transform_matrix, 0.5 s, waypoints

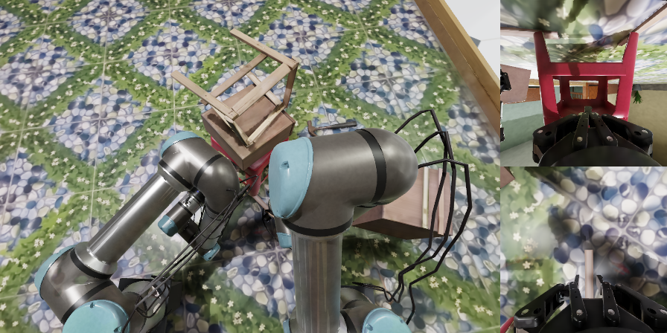R 339 -115 62, 0 0 -100, -70 71 0, 41. L 484 95 196, 78 -62 -6, 62 79 0, 1. Camera 165 -26 1056, 36 2 -93, 3 -100 -1
right matrix: -0.710 -0.705 0.000 0.339 -0.705 0.710 -0.003 -0.115 0.002 -0.002 -1.000 0.062; gripper: 0.041
left matrix: -0.049 0.619 0.784 0.484 0.042 0.786 -0.617 0.095 -0.998 0.003 -0.064 0.196; gripper: 0.001

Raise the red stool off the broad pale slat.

right matrix: -0.707 -0.707 0.001 0.338 -0.707 0.707 -0.002 -0.112 0.000 -0.002 -1.000 0.049
left matrix: -0.048 0.618 0.785 0.484 0.041 0.786 -0.617 0.095 -0.998 0.003 -0.064 0.196; gripper: 0.000
